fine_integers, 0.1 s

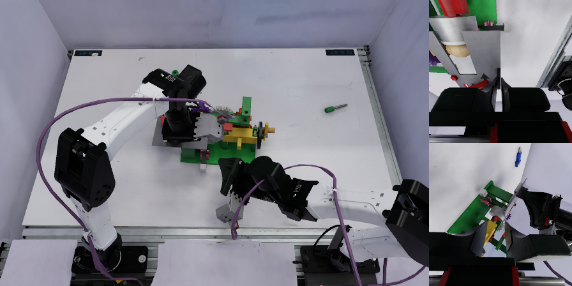R 225 -5 129, 40 76 -50, 11 51 86, 39. L 296 131 145, -2 -12 -99, -100 10 1, 8. Camera -155 3 955, 48 2 -88, 0 -100 -2
22530,-503,12864,4241,24516,13597,3912,29649,13058,14489,20483,-22544,1113,811

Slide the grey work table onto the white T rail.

22531,-504,12864,4269,24501,13606,3956,29730,12752,14494,20429,-22538,1090,0
